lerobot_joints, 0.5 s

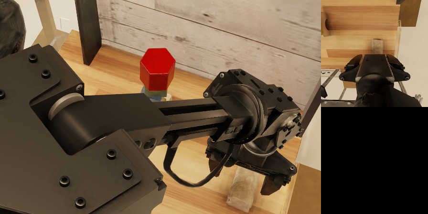R joints -31 12 31 3 49 -32, 243 -134 80, -2 2 -100, -1 -100 -2, 55. Camera -3 -122 640, 46 18 -87, 36 -93 0
{"j1.pos": -30.6, "j2.pos": 11.7, "j3.pos": 31.3, "j4.pos": 3.3, "j5.pos": 48.9, "j6.pos": -32.2, "grip.pos": 99}

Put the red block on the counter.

{"j1.pos": -15.7, "j2.pos": 0.3, "j3.pos": 20.2, "j4.pos": 2.7, "j5.pos": 69.4, "j6.pos": -14.0, "grip.pos": 100}
